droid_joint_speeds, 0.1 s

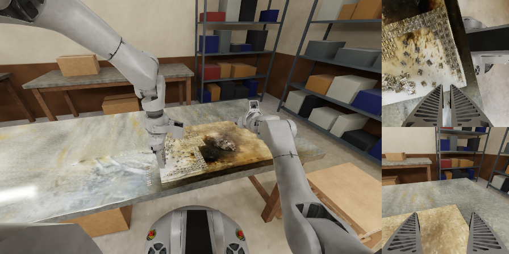R joints -67 -1 1 -102 -1 -54 1, 519 -248 112, 91 -2 -42, -1 -100 2, 119. L joints -41 20 147 -102 -74 35 -34, 225 146 59, 0 0 -100, -100 0 0, 16. Base. Camera -235 24 547, 84 0 -55, 0 -100 0

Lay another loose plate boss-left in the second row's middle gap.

[0.00, 0.00, 0.00, 0.00, 0.00, 0.00, 0.00, 0.01, 0.07, -0.06, 0.08, 0.22, 0.37, -0.35, -0.27, 0.85, 0.000, 0.000, 0.00]
